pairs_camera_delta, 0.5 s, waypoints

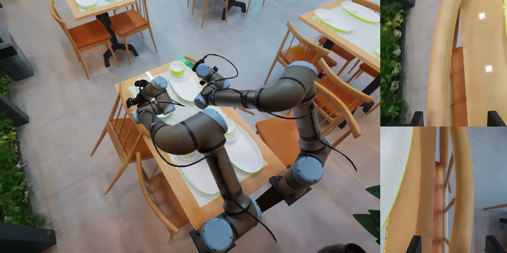R 133 -325 1369, 21 -14 97, 69 -68 -25, 65. L -348 -123 1271, -64 31 70, 72 -6 69, 65. Camera 1104, 0 -53 -85

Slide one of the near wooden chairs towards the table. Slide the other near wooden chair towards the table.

R: position x=+141 y=+3 z=-72 rotation rx=-3.7 ry=-0.8 rz=+3.8 grip=+23 | L: position x=+43 y=+10 z=-87 rotation rx=+0.3 ry=+0.3 rz=-0.3 grip=+23
